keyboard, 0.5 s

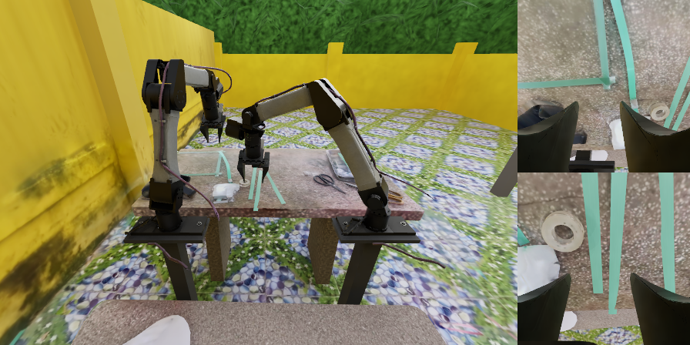R -20 419 724, 2 97 23, 100 0 -8, 67. L -194 319 889, 0 95 32, 100 1 -1, 46. Camera 469, 0 48 88, 100 0 0

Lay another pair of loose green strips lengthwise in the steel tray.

R> a2 r1 w1
